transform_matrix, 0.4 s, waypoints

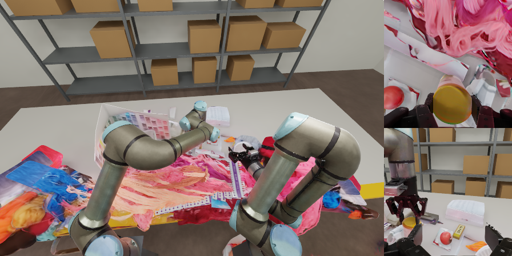R 471 -270 260, 93 25 -26, 26 -97 0, 88. L 644 -71 124, 0 0 -100, -20 98 0, 53. Camera -49 15 1033, 66 -3 -75, -5 -100 0
right matrix: 0.253 0.260 0.932 0.471 0.068 -0.966 0.251 -0.270 0.965 0.000 -0.262 0.260; gripper: 0.088
left matrix: -0.979 -0.202 -0.003 0.644 -0.202 0.979 -0.003 -0.071 0.004 -0.002 -1.000 0.124; gripper: 0.053

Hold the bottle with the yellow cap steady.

right matrix: 0.251 0.262 0.932 0.492 0.066 -0.965 0.253 -0.256 0.966 -0.002 -0.260 0.260
left matrix: -0.980 -0.201 0.003 0.644 -0.201 0.980 0.000 -0.071 -0.003 -0.001 -1.000 0.149; gripper: 0.013
